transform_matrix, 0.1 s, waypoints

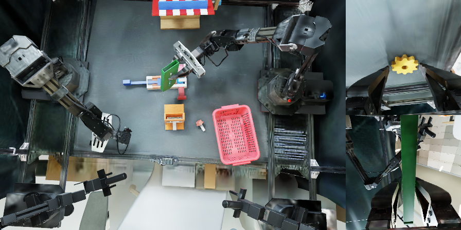R -17 10 212, -67 74 -5, -74 -67 1, 17. L -217 300 16, 5 30 -95, -99 14 -1, 58. Camera -311 -21 1048, 18 1 -98, 6 -100 0
right matrix: 0.027 -0.740 -0.672 -0.017 -0.048 -0.673 0.738 0.010 -0.998 0.013 -0.054 0.212; gripper: 0.017
left matrix: -0.130 -0.990 0.047 -0.217 -0.943 0.138 0.302 0.300 -0.305 -0.006 -0.952 0.016; gripper: 0.058

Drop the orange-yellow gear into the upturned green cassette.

right matrix: 0.027 -0.735 -0.678 -0.016 -0.044 -0.678 0.734 0.010 -0.999 0.010 -0.051 0.211; gripper: 0.002
left matrix: -0.144 -0.988 0.055 -0.217 -0.939 0.154 0.307 0.301 -0.312 -0.007 -0.950 0.011; gripper: 0.059
